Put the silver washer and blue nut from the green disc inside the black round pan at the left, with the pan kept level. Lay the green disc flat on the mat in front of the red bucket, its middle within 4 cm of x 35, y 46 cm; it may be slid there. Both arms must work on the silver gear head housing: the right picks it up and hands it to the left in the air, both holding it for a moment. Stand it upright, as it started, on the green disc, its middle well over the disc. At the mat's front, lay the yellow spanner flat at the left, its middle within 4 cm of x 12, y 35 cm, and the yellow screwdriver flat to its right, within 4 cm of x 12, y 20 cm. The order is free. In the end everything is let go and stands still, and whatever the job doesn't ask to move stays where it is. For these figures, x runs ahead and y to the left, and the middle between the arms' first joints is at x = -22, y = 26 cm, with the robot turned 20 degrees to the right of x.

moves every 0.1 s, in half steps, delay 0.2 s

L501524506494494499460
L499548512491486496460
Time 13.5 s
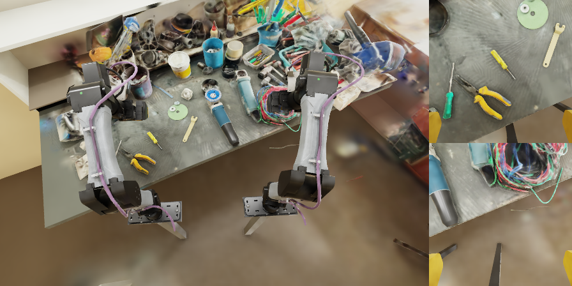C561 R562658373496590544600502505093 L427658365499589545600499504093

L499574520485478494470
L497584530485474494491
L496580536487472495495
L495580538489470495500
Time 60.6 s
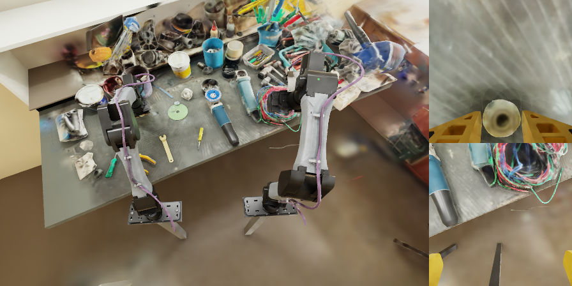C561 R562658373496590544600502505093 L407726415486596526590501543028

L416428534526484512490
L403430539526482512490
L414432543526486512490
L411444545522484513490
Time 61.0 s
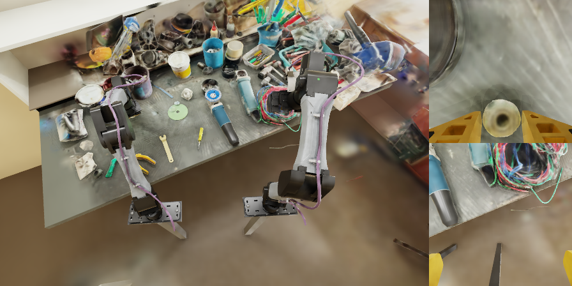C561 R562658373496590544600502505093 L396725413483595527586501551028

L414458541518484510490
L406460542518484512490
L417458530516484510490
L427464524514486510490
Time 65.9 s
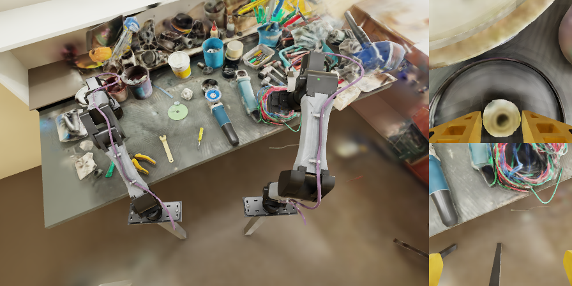C561 R562658373496590544600502505093 L366728421471589536576499565028

L504524493
L504504493
L503488495
L505458495
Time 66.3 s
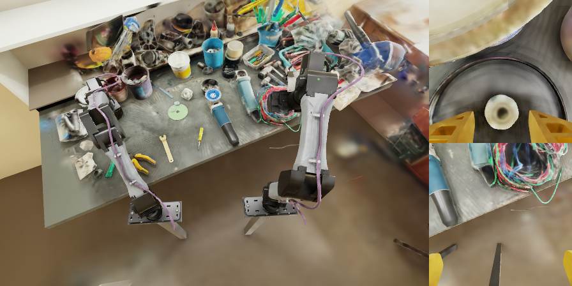C561 R562658373496590544600502505093 L367728421470589536576499565039

L509428496
L532398503498506500516
L555378509500512500516
L582404509498520500509
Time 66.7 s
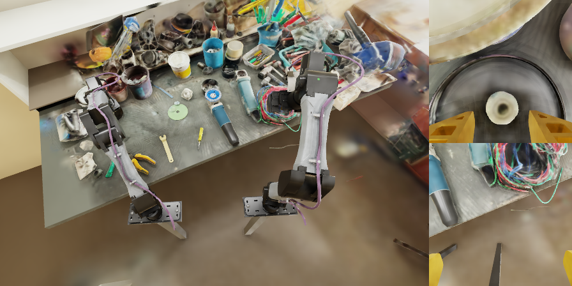C561 R562658373496590544600502505093 L367726421471589535576499565042

L605440515495526497500
L620478516491530496500
L591506505489524495500
L589518496487524495500
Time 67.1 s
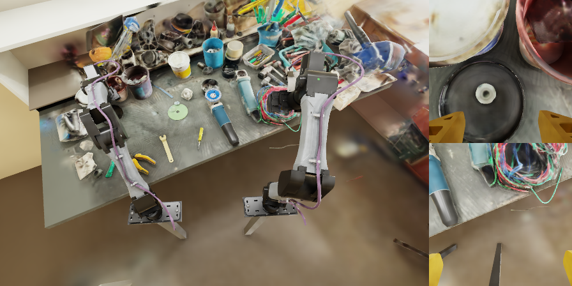C561 R562658373496590544600502505093 L374710424471587540580499560054

L589512498489524495500
L603500506493528496500
L586490510497524497500
L591488513497526495500
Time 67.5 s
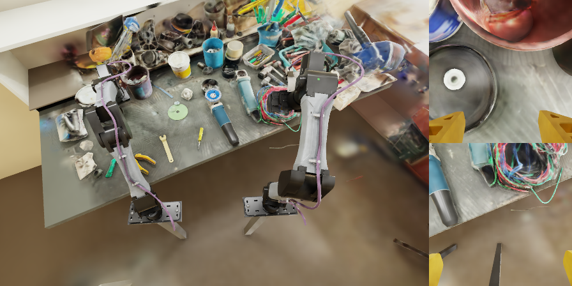C561 R562658373496590544600502505093 L385713424476589538585501552054

L591492513497528495500
L602496512495530495500
L586498508495526495500
L592496509497526495500
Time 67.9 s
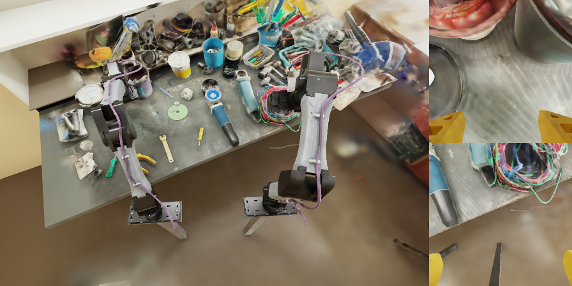C561 R562658373496590544600502505093 L397712427480589540590501543054

L593498506495526497500
L603496508495530497500
L587494506497526497500
L591496505495526495500
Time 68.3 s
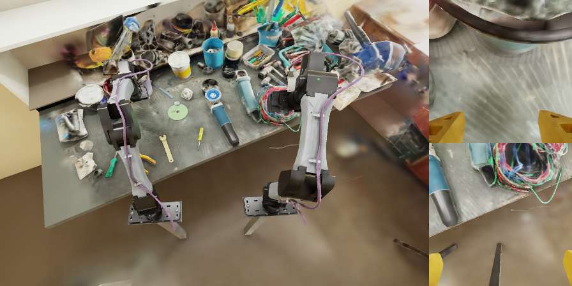C561 R562658373496590544600502505093 L408713429485590541595501532054

L589496505495526495500
L601496505495530497500
L587496504495526497500
L591496505495526495500
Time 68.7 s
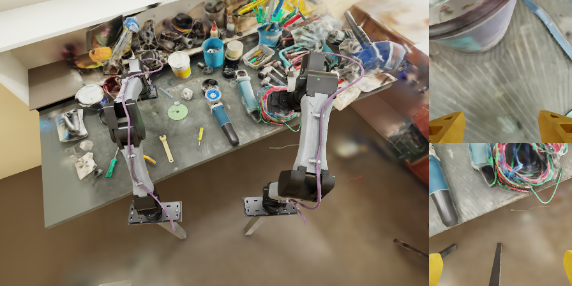C561 R562658373496590544600502505093 L419713432489590543598501522054

L593498507493526494500
L601498509493530496500
L586500508493526496500
L582526503489524495500
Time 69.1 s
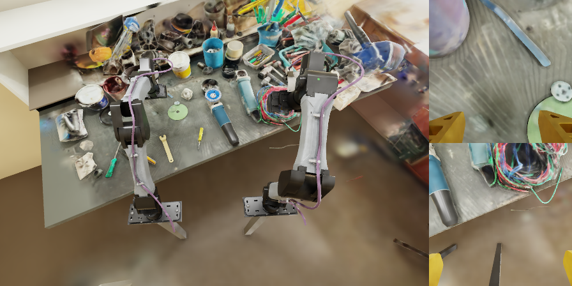C561 R562658373496590544600502505093 L430712433494589544599501512054

L568550498484520496500
L564560497484518496500
L564560497484518496500
L562552498486516497500
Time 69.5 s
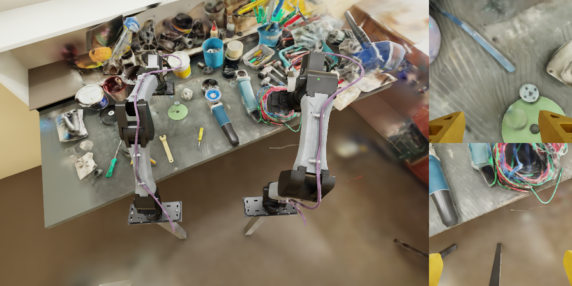C561 R562658373496590544600502505093 L440710436498589546600501503054

L549550499488514497500
L539550501490510498500
L531548501493508496500
L530550503493508496500
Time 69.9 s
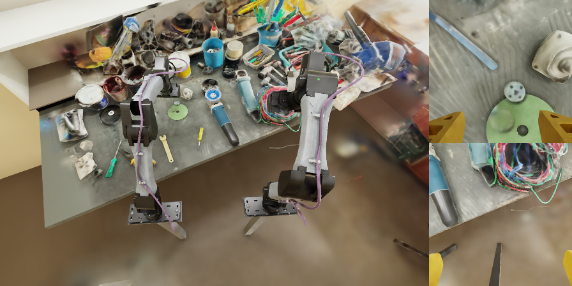C561 R562658373496590544600502505093 L445714435500590544600501498054

L531554501493508496500
L531562497490508498500
L532562495490508498500
L530560493488508497500
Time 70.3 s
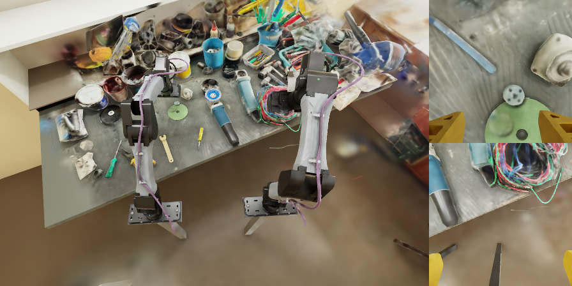C561 R562658373496590544600502505093 L446714437500589545600501498054

L529556492488508497500
L526552494488508497500
L526550494488508497500
L526550494490508498500
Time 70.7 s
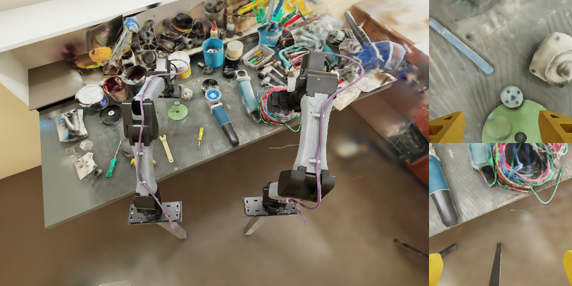C561 R562658373496590544600502505093 L446715437501589545600501497054

L524540493490506498500
L517520496497504497500
L508504500
hold
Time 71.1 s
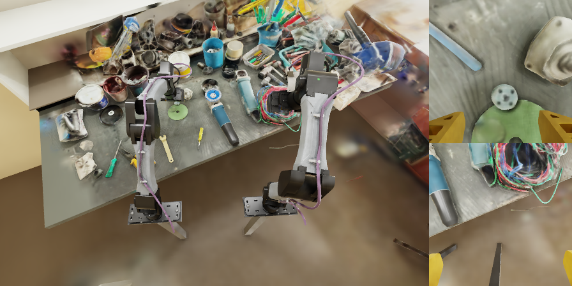C561 R562658373496590544600502505093 L449722436502591541600500495054

hold
L496498499
L496498499
L496498499
L496498499
L496498499
L496498499
L498498500
hold
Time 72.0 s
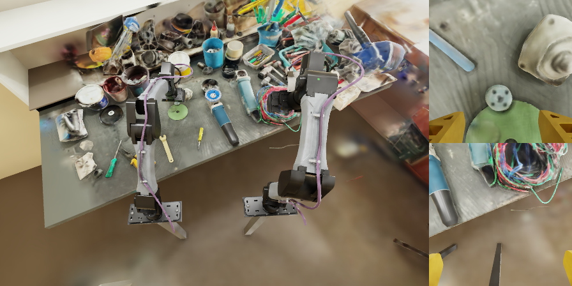C561 R562658373496590544600502505093 L450722436504591541600499494054

hold
L498494500
L498496501
L499508504
L498520508
L498530510
L499538506
L499538504
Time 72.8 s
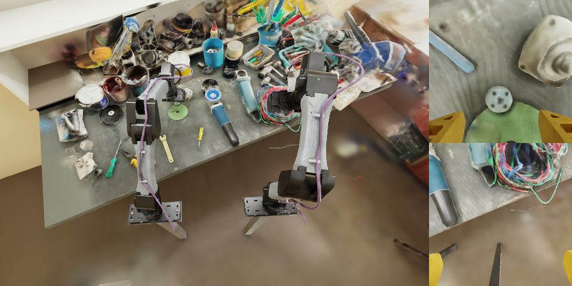C561 R562658373496590544600502505093 L450722436504591542600499494054

L498542500
L498542500
L500538498
L500538498
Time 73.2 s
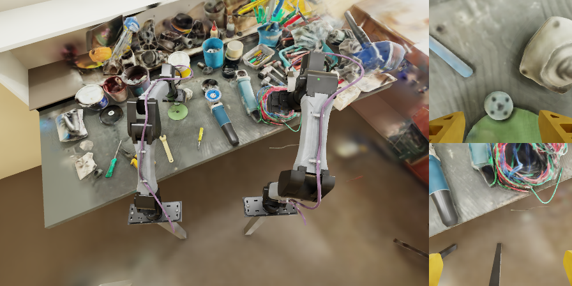C561 R562658373496590544600502505093 L450725437504590542600499494054

L500536498
L500536500
L499536498
L499534498
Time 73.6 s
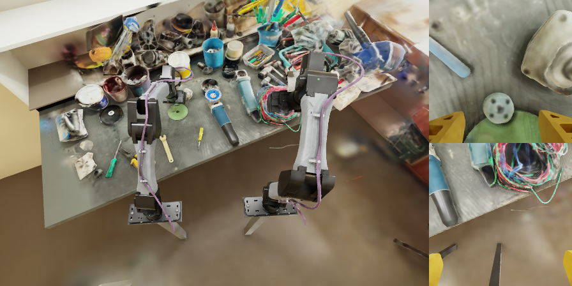C561 R562658373496590544600502505093 L450727437504590543600499494054

L499532496
L500530498
L500530498
L499530498
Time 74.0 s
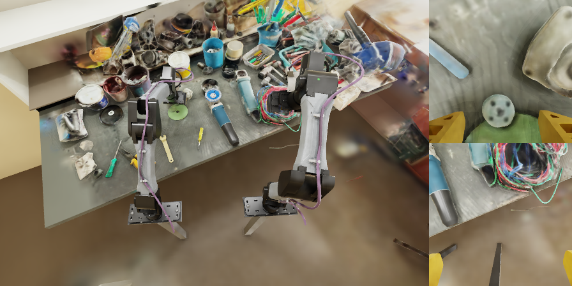C561 R562658373496590544600502505093 L450728437504590543600499494054

L499528496
L499528496
L499526496
L499526496
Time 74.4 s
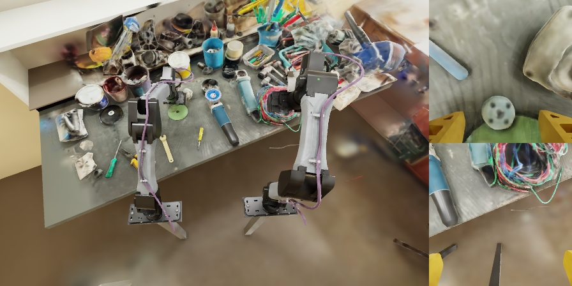C561 R562658373496590544600502505093 L450729437504590543600499494054

L499522496
L499514498
L500504500
hold
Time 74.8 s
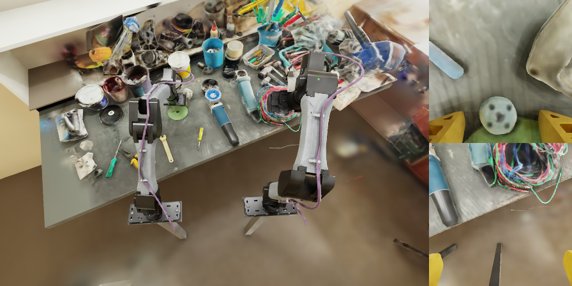C561 R562658373496590544600502505093 L450731437504591541600499494054

hold
L499502498498500501460
L500502498498500501460
L497504495498500501465
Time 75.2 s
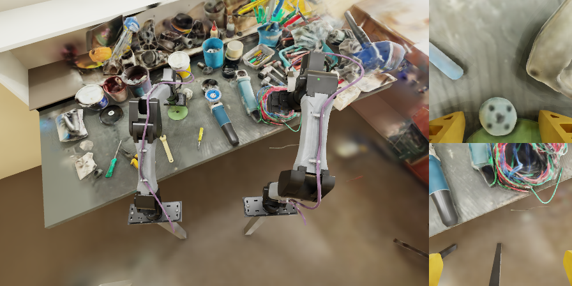C561 R562658373496590544600502505093 L450731437504591542600499494045

L497504495498500501472
L497504495498500501472
L497504495498500501472
R481508512504500501485 L497488495
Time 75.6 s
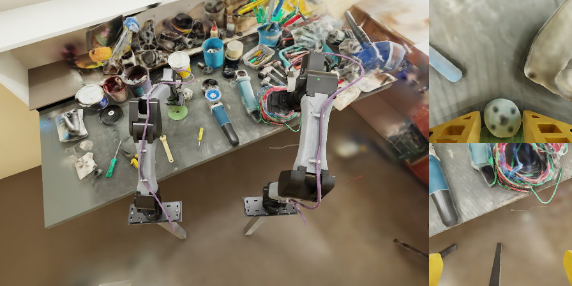C561 R562658373496590544600502505093 L451731437504591542600498493029

R459516525508498502485 L497474495
R439524539512498501492 L497454495
R433522548518502500500 L495432497
R440514554523506499500 L493416503
R442510556527508500500 L483400504506496501490
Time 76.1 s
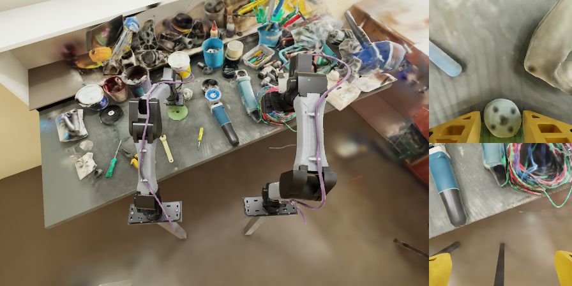C561 R554663376492590543599504510079 L450731436504592539600499493029

R443508560529510501500 L471388501508494500490
R440510562529510501500 L460378497508490500490
R461500550524510502500 L464384498510492500490
R460504554524510502500 L448390496516488500490
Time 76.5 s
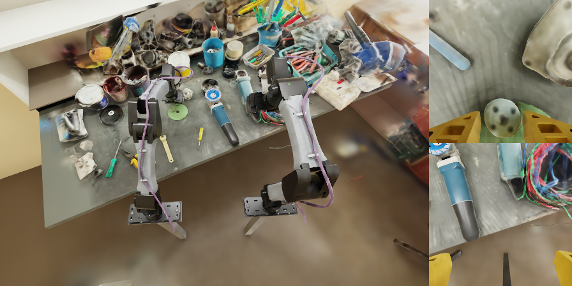C561 R542668382491587549599503513079 L449726435503593536600499493029

R453510559524508502500 L432400490518484500490
R436522563522506501500 L413410484518480502490
R452518554518506502500 L430424490518482502490
R454518557518508500500 L430432492518482502490
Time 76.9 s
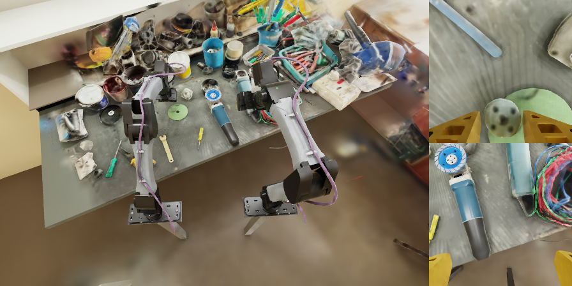C561 R534669387490582557599503513079 L441721433501594535600499499029

R449518560520508501500 L430434494520482503490
R433522564522506501500 L417430493522478503490
R453520553518506502500 L429424504526482504490
R454518555520508503500 L425422505528480504490
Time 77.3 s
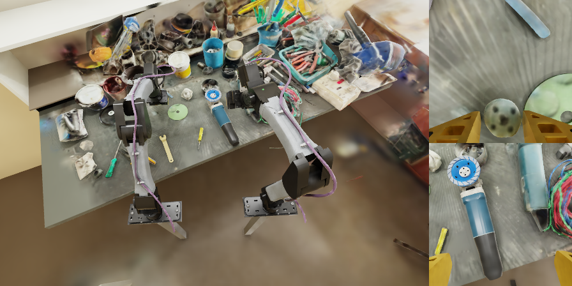C561 R524673393489578561599502515079 L431721428499595532600499507029

R447516557522508503500 L425424503528480504490
R431522564524506502500 L414428498525478506490
R449522550518506502500 L429428504525482506490
R451520550520506503500 L425428503525480506490
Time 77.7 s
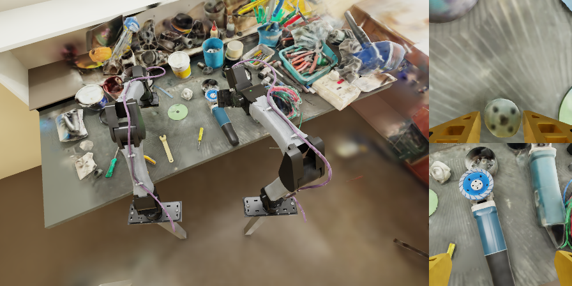C561 R516676399488574566599502516079 L420721424496594533599499516029

R448514556522508503500 L424428499525480508490
R430520562524506504500 L413428496525478508490
R445518549518506502500 L426426501523480507490
R446508553522506503500 L422426500523480507490
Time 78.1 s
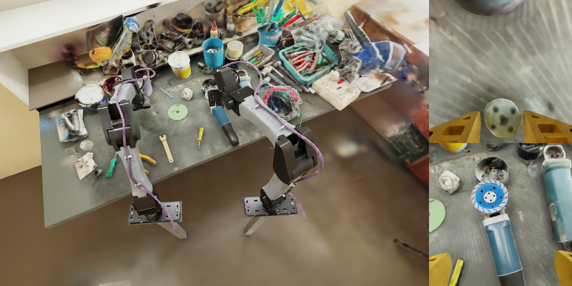C561 R507681405487570570599502517079 L409721421493594534597499524029

R443498558525506506500 L422428498522480509490
R427500567529504507500 L411428495524478510490
R440494556525504506500 L424428499524482510490
R439488558527506508500 L423430496522480509490
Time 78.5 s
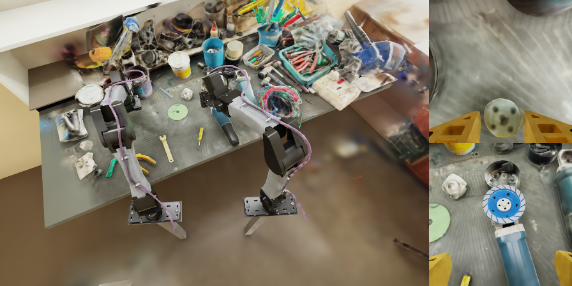C561 R498687410487567573598500518079 L399721419490593534595499532029

R436480563529506509500 L423430496522480509490
R422486570531504509500 L413430496522478511490
R438490555525504508500 L426430501522482511490
R441494552525504508500 L429444504522482511490
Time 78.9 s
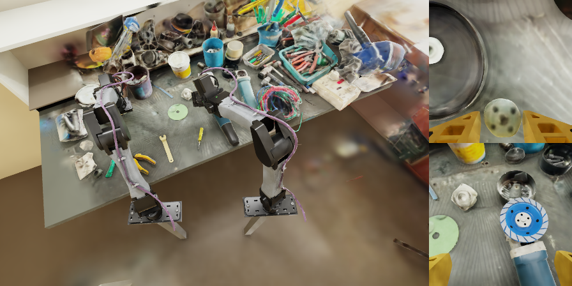C561 R489691416485562577598499519079 L388721415486593534591499540029

R437490557527504508500 L436456510522486511490
R421492566529504509500 L432468509522484511490
R439492551523504506500 L444470509518486510490
R443504548523504506500 L455490508516490510490
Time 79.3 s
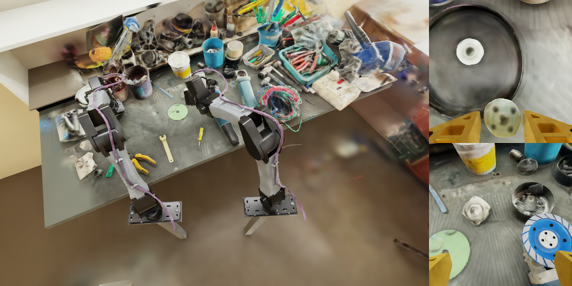C561 R480694422484557580598500520079 L379721412483592535588499547029

R447510551524504504500 L469508509513492507490
R441514558526502504500 L473520508511494507490
R446534555522502503500 L473520508511494507490
R455546551520502503500 L473512508511494507490
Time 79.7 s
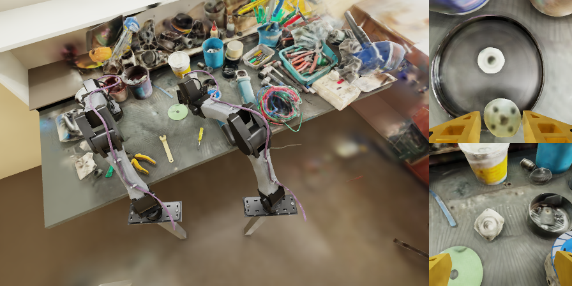C561 R471699428482552584598500520079 L374722412480591537587499549029

R467536546519502505500 L475500511513494507490
R478532540518504504500 L478492515513496507490
R486524534518504504500 L480488514513496507490
R490518535517504506500 L481488512511496507490
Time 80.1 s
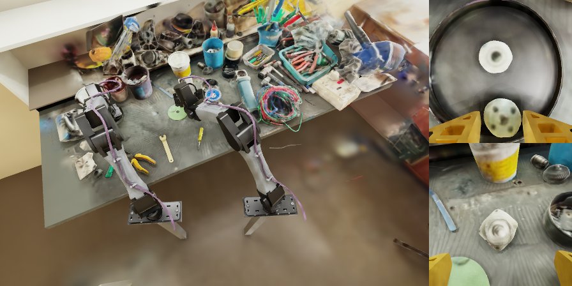C561 R466710433482550585598499522079 L373728411480591537586499550029

R492516533515504506500 L483490510511496507490
R494510527514504503500 L484488508509496506490
R494508525512504503500 L484486508509496506490
R496504526512504503500 L484484508509496506490
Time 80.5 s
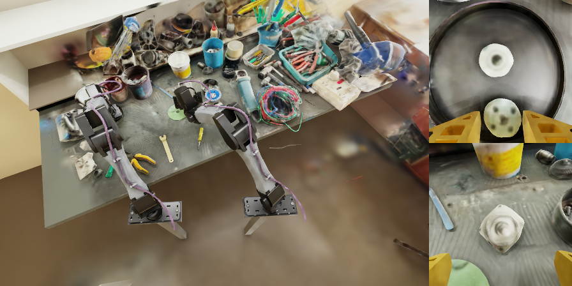C561 R464715435481548586598499522079 L373729412479590537586499550029

R498504526511504505500 L484482508509496506490
R500508525512504503500 L484482508509496506490
R500512525510504502500 L486484509509496506490
R502514525510504502500 L488484505507496504490
